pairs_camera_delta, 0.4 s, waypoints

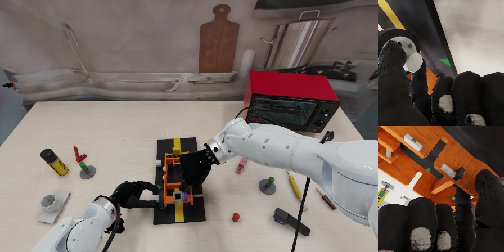R 4 203 664, 3 90 44, 100 -5 4, 14, tips 1 -143 189, 6 -165 183, -4 -127 90, 6 -125 86, 10 -127 69. L -110 235 659, 88 39 28, -7 -48 88, 18, tips -19 145 188, -17 165 179, -11 134 94, -1 132 79, 10 126 67. Camera 699, -2 -68 -73

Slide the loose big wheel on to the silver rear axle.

R: position x=+3 y=-24 z=-11 rotation rx=+0.4 ry=+0.0 rz=-0.3 grip=+3 thumb thumb_x=+1 thumb_y=-1 thumb_z=+0 index index_x=+0 index_y=+1 index_z=+0 | L: rotation rx=-0.1 ry=-0.2 rz=+0.0 grip=-18 thumb thumb_x=+0 thumb_y=+0 thumb_z=+0 index index_x=+0 index_y=+0 index_z=+0
